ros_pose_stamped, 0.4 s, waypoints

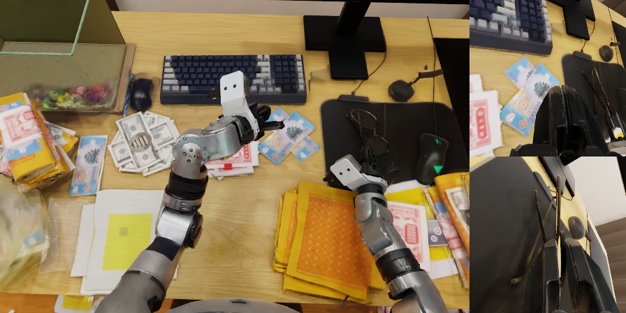R 376 -287 61, 96 -13 -24, 15 -50 85, 6. L 401 -51 170, 68 -49 -55, -15 -82 55, 0. Camera 80 0 701, 38 1 -92, 4 -100 0
right_pose: {position: {x: 0.3759, y: -0.2872, z: 0.0610}, orientation: {x: 0.704, y: 0.355, z: 0.505, w: 0.350}}
right_gripper: {position: 0.0058}
left_pose: {position: {x: 0.4013, y: -0.0508, z: 0.1696}, orientation: {x: 0.879, y: 0.043, z: 0.371, w: 0.297}}
left_gripper: {position: 0.0000}

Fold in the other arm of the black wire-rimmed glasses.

right_pose: {position: {x: 0.3751, y: -0.2912, z: 0.0578}, orientation: {x: 0.710, y: 0.354, z: 0.495, w: 0.354}}
right_gripper: {position: 0.0000}
left_pose: {position: {x: 0.4015, y: -0.0510, z: 0.1697}, orientation: {x: 0.879, y: 0.043, z: 0.371, w: 0.298}}
